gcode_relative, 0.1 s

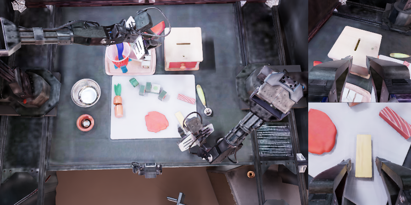R -145 -141 21, 68 38 -63, 50 -86 1, 38. L 136 -39 205, 20 -82 -54, -96 -28 6, 22. Camera -307 -7 1070, 24 -1 -97, -3 -100 1

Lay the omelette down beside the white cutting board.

T1 G91 G1 X4.3 Y0.6 Z7.4 A-0.3 B-0.1 C-0.3 S38.3
T2 G91 G1 X7.2 Y-8.9 Z-6.0 A2.5 B0.3 C0.1 S12.4
